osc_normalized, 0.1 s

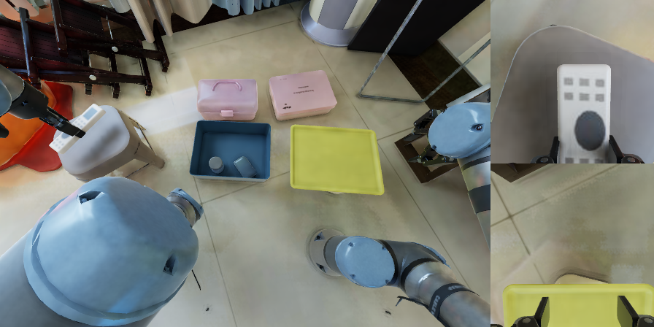R 295 -462 262, 0 0 -100, -100 6 0, 63. L 340 511 268, 0 0 -100, 54 84 0, 44. Camera 79 7 766, 31 1 -95, 1 -100 0

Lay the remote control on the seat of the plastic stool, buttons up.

[0.000, 0.000, 0.000, 0.000, 0.000, 0.000, -0.45, 0.003, 0.000, -0.002, 0.000, 0.000, 0.000, 0.91]
